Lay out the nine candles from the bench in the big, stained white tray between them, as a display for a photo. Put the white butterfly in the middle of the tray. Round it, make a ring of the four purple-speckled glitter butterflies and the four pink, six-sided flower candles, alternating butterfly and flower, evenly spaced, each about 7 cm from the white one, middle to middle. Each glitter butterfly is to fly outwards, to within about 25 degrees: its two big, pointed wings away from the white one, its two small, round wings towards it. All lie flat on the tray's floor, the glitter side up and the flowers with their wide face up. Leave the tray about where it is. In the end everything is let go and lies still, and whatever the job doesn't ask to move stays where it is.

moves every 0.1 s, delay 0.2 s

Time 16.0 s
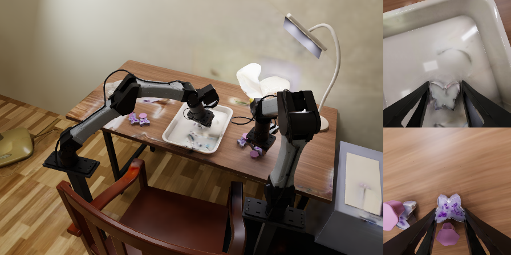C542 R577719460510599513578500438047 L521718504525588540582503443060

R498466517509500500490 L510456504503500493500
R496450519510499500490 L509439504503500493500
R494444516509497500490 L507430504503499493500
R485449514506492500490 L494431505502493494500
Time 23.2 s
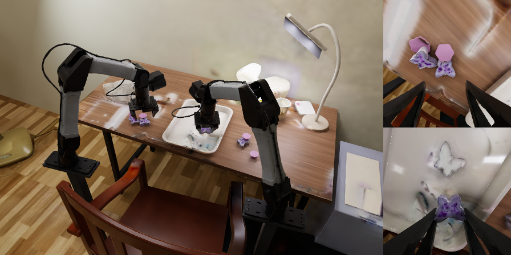C542 R520712479497598518599501510047 L452709500492598518595502531075

R501508500 L499519499
R501510499 L499521499
R502508498 L498519499498499503500
R502506499 L497520499498499504500
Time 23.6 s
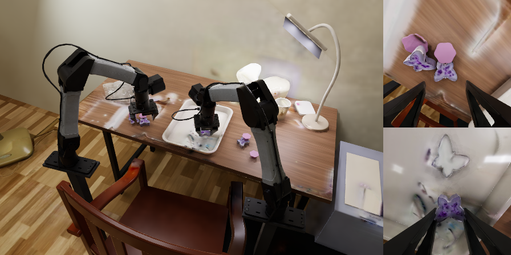C542 R520715479497598518599501510047 L451713500493598519595501531075

R501505500 L497520498498499504500
R501506500 L497521498498499504500
R502507499 L497521499497499504500
R501503499 L497517499497499504500
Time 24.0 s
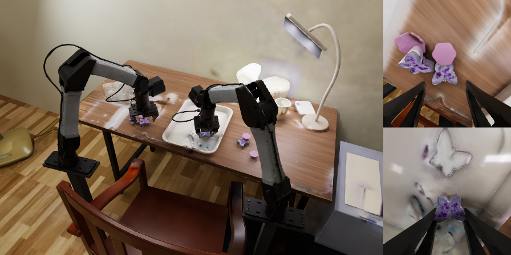C542 R520717479497598517599501510047 L451716500493598519595501531075

R501500499 L498512499498499503500
L498510499498500503500
L498510499498500503500
L498510499498500503500
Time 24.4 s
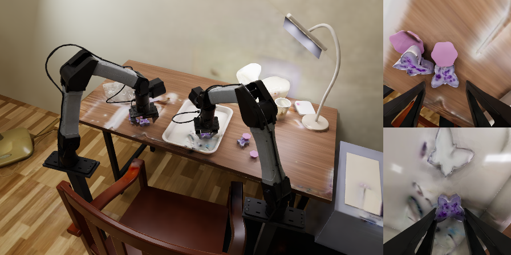C542 R520718479497598517599501510047 L451717500492598519595501531075

L498510499498500503500
L499510499498500503500
L499508499
L500505500
L500502500
L500502500
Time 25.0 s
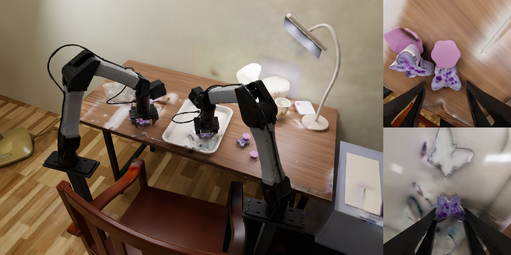C542 R520718479497598517599501510047 L451719500491598517595504531075

L500502500
L500502500
L500502500
R500498501 L500502500
R500498501
R499499502
R499498502
R499498502 L501499501
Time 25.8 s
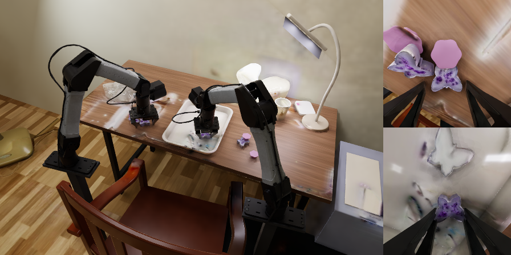C542 R520718479497598517599501510047 L451720500490598517595504531075

R499498502500500501514 L502499502500499499464
R499498502500500501514 L502499501500500499464
R499498502500500501509 L502499501500500499483
R498498503 L502498500500500499493
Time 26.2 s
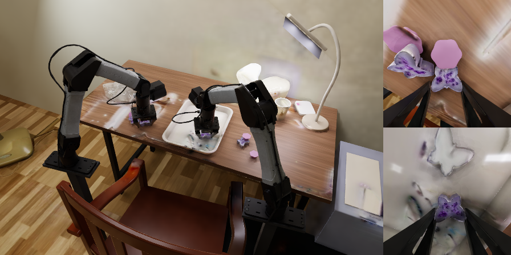C542 R520718479498599516599500510054 L451720500490598517595505531051

R498498503 L502499500500500499493
R498498503 L502499500500500499493
R494479509504500503500 L507481505502500496490
R491460514507500505500 L513464509505500493490
R491444514508500506500 L515447508505502493504
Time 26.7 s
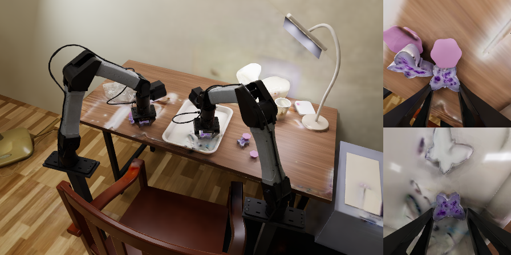C542 R520718478498599516599500510059 L451720500490598517595505531046

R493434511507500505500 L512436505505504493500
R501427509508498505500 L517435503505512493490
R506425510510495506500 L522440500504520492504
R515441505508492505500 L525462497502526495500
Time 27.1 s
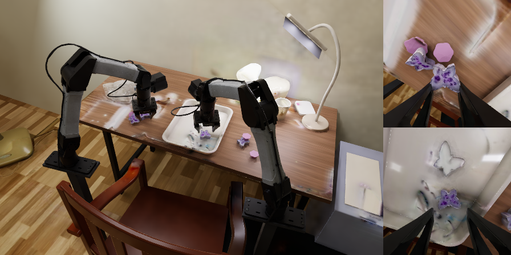C542 R520707479498599516599500510059 L453708501491598518596504529042

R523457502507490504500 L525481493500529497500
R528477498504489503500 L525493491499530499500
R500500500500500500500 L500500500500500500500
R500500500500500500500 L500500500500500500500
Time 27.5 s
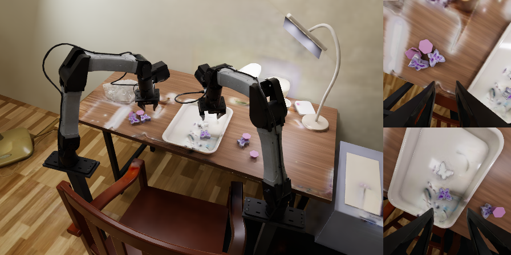C542 R525692481495598522599501516059 L459699502498598522600501507039

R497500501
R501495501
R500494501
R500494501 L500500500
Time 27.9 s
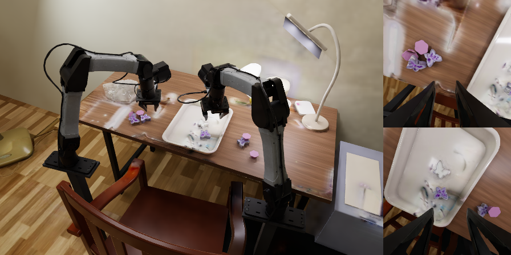C542 R527693481496598521599501517059 L460699502498598522600501502039

R500494501
R500494501
R500494501
R499494501
R499494501
R499495500
R499495501
R500495500
R500495501
R499495500
R499495500
R499495500
R500495501
R500495501
R499495500
R499496500
R500499500500500500500
R501500500
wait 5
R503500500500499500500 L498498500499506500530
R506500500500498500500 L497496501498511501530
R510500499500496501500 L494492501497519502514
R513501498500495501500 L492487501497524502500
R515500496500494501500 L492484501498528501500
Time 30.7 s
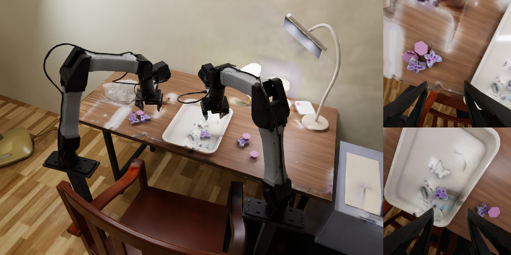C542 R527693481496598521598501518059 L460699502499598521600502497068

R514500495500494501500 L493481501499529500500
R514501495500493502500 L493481501500530500500
R514501495500493502500 L492483500500531500500
R514502494499493501500 L492487500500531501500
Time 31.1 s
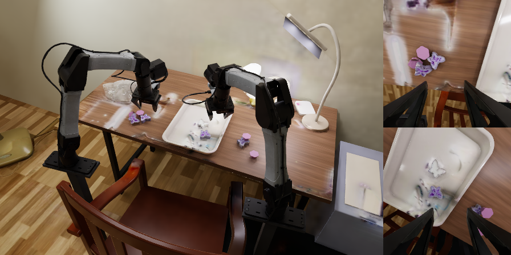C542 R532693481495597522598500522059 L457698502499599517596505473068

R514502494499493501500 L490489499499531502500
R513502495500493501500 L489492498499531502500
R514501495500494502500 L489492498500531502500
R514501494500493502500 L489492498500531502500
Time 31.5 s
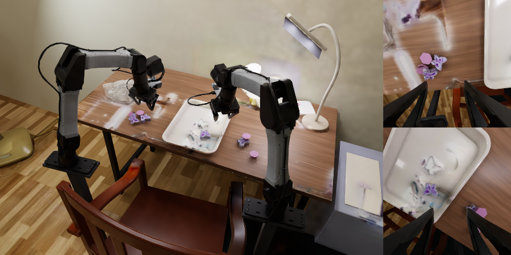C542 R537693480493597522596501527059 L455696503501599516585508447068

R514501494500493502500 L489491497500531502500
R513502494500493501500 L489492498501531502500
R513502495500493501500 L489492498501531502500
R513503494499493501500 L488492497501531502500
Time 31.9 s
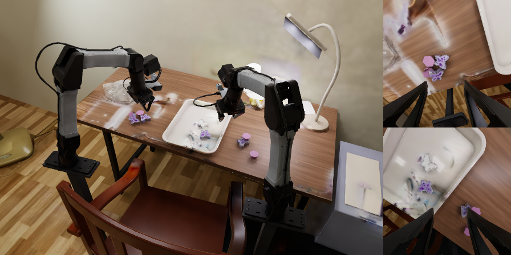C542 R541692479492597522595501532059 L452696504502599515566510425068

R513503494499493502500 L488492497501531502500
R513503494500493502500 L489492498502531502500
R512502495500493502500 L489493498502531502500
R512502494500493502500 L489493498502531502500
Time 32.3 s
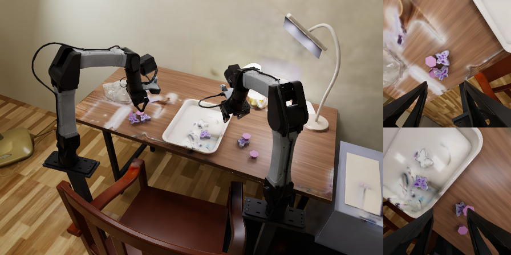C542 R546693479491597522593501537059 L448696503502599514542512410068

R512502494500493502500 L490493499503531501500
R512503494500493502500 L491492500503531500500
R512502494500493502500 L491492501504530500500
R512503494500493502500 L492492501504530500500
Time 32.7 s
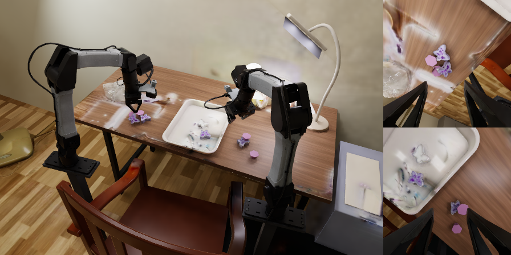C542 R551693478489597522591501542059 L444696502502599514514513402068

R512503494500492502500 L492493500504531499500
R512503494500492502500 L493493500504531499500
R512503494499492502500 L492493500504531499500
R511503494500493503500 L493493500504531499500
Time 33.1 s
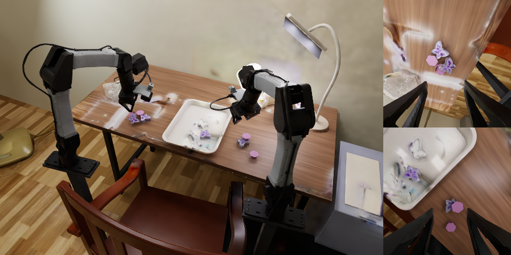C542 R556693477488597522589501546059 L441696503504599515485516402068

R511503494500493503500 L493494499504531498500
R511504494500493503500 L494494499505531498500
R510504494500492502500 L494495499505531498500
R508509494500492502500 L496500498504530498500
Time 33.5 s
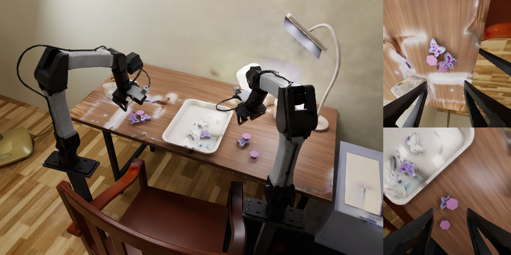C542 R561693477486596522586501551059 L437696503508598517458519411068

R505513495500493502500 L498504498504528498500
R502512495499495503500 L500503497502521498500
R499512495499496503500 L501503497501514497500
R498512496499497503500 L503502498501508496500
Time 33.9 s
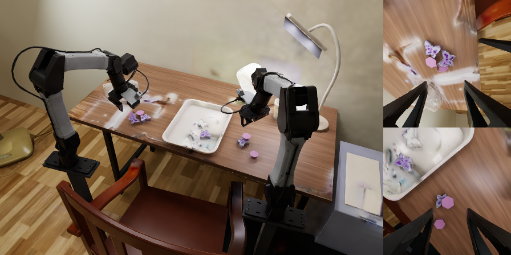C542 R564695476485596522583500556059 L434698503512598518437521426068

R498513495498498502500 L503503497501505496500
R498512495498499502500 L503502497500504497500
R498513495 L503501497500503497500
R498515495 L503502498501502497500
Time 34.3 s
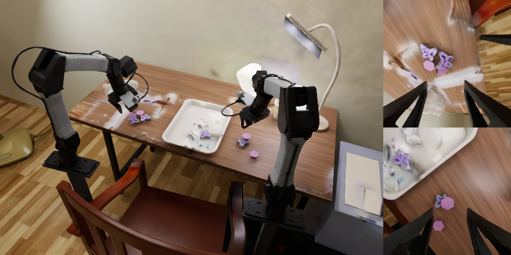C542 R564697476484596523582500557059 L434701503513598517431521431068

R498514495498500501500 L503503497
R498511495 L503500497
R498509495 L503497498
R498508495 L504496498
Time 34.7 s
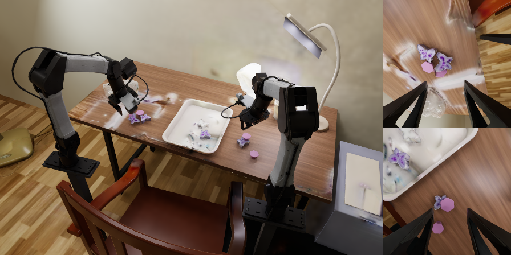C542 R564699476484596523582500558059 L434703503514598517430522432068

R498508496 L504496498
R499506496 L504496498
R499505497 L504496498
R499505497 L504496498
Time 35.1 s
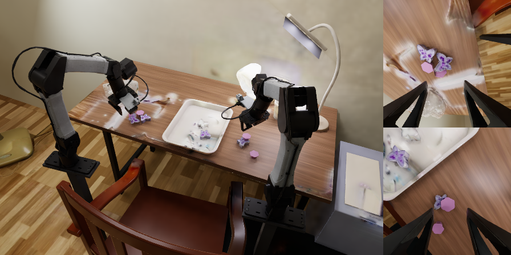C542 R564700476484596523582500558059 L434703503514598517430522432068

R498505497 L503496498
R498505497 L502496499
R499504498 L502498499
R499503498 L501499499
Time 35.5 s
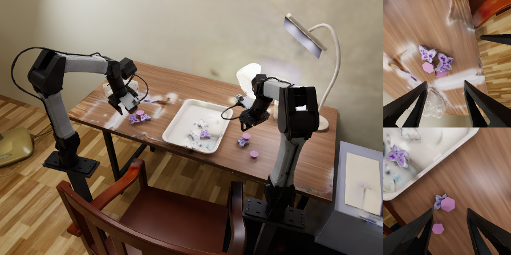C542 R564700476484596522582500558059 L434702503515597518430523432068

R498503498
R498503498
R499503498 L501499499
R499503498 L501499499
R499503498 L501499500
R498503498
R498503498
R498503499
R499503499
R499502499 L503508502500499500500
R498503499 L504517504
R498503499 L503525503
R498503499 L501530501497498501500
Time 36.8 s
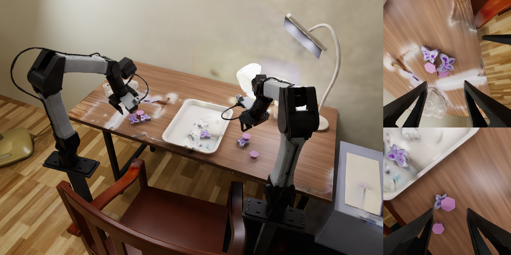C542 R564700475484596522582501557059 L436702504517597520430526433068

R499503499 L500526499496498502500
R499502499 L500523498496498502500
R498502499 L501521499497498502500
R498502499 L501521499496498502500
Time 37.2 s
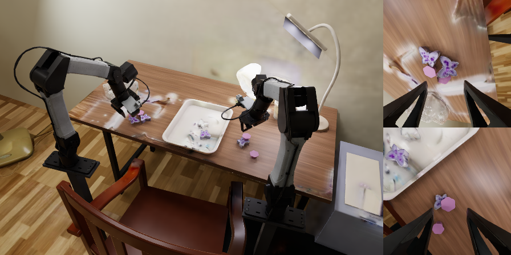C542 R564700476484596522582501558059 L437708505518596521431528433068

R499502499 L500519498496498503500
R499502499 L500517498496498502500
R498502499 L500517498497498502500
R498502499 L501519498497498502500
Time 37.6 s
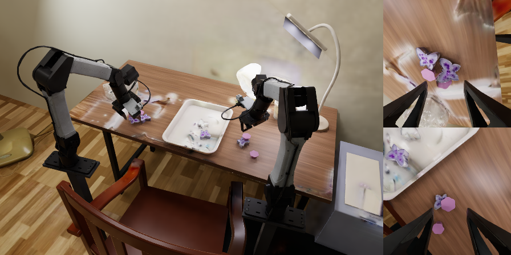C542 R564700476484596522582501558059 L437711506518596521431528433068

R499502499 L500518497496498503500
R499502499 L499514497496499503500
R499502499 L498510498497499503500
R498502499 L499509498498499502500
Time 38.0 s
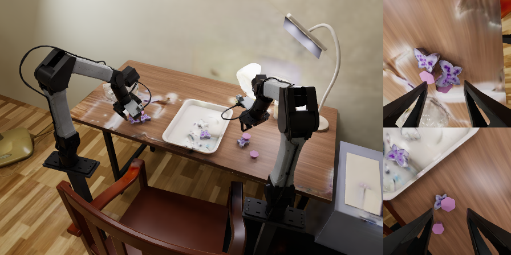C542 R564701476484596522582501558059 L438713506519596521431528433068

R498502499 L499509498498499502500
R499502499 L499509498498499502500
R499502499 L498509498497499503500
R499502499 L498509497497499503500
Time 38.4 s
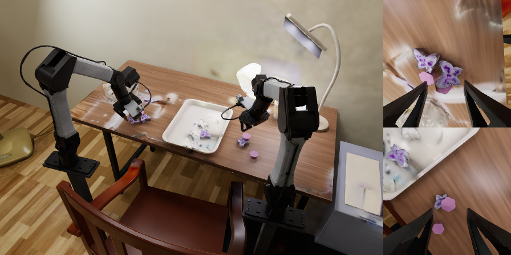C542 R564700475484596522582501558059 L438714506518596521431528433068

R499502499 L498509498497499503500
R499502499 L498509498497499503500
R499502499 L498509498497499503500
R499502499 L498509498497499503500
R499502499 L498508498497499502500
R500502499 L499506498
R500502499 L500502499
hold
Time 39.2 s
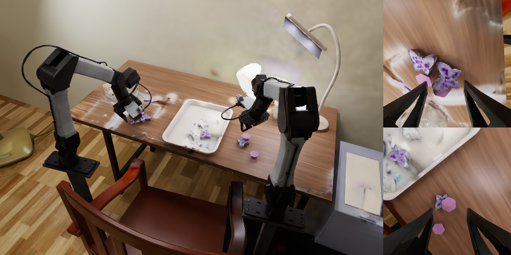C542 R564701475483596522582501558059 L438715506517597519431526432068

hold
hold
L499502499
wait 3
L500501500500500501463
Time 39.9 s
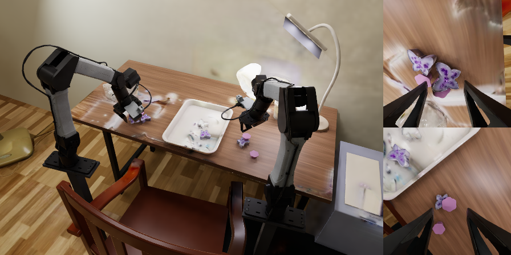C542 R564701475483596522582502557059 L437716506517597519431525432068

L500500500500500501463
L500500500500500500482
L501499501501500500490
L501499501501500500490
